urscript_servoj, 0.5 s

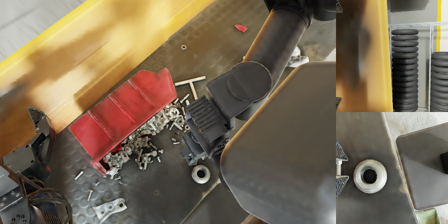R joints -79 -40 114 -140 28 29 77, 209 -63 27, 0 0 -100, 24 97 0, 21. L joints 2 9 13 -157 22 75 -1, 485 225 270, 95 -16 -28, -16 -99 2, 103. Camera 117 129 789, 29 -27 -92, -67 -74 0
servoj([-1.3741, -0.6972, 1.9944, -2.4492, 0.4966, 0.5064, 1.3510]) # right
rq_move(204) # right
servoj([0.0270, 0.1630, 0.2246, -2.7379, 0.3896, 1.3095, -0.0234]) # left
rq_move(0) # left

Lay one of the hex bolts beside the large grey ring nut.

servoj([-1.3570, -0.6859, 2.0137, -2.4230, 0.5147, 0.5045, 1.3321]) # right
rq_move(224) # right
